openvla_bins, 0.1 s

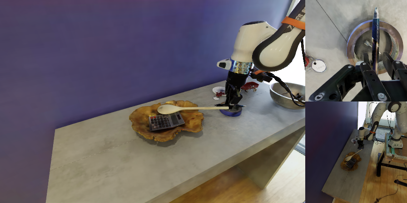R 360 15 699, 3 84 55, -11 55 -83, 30. Camera 442, -4 -84 -54

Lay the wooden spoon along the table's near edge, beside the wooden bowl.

126 116 120 128 128 128 85
